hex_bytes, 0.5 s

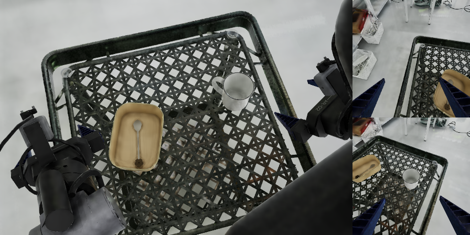R 245 738 364, -54 60 59, 72 -3 69, 103. L -239 734 272, -37 57 73, 89 0 46, 103. Camera 958, 0 92 40, 100 0 0

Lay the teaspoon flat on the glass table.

8008008008008008000005999E08586F366C9225EC
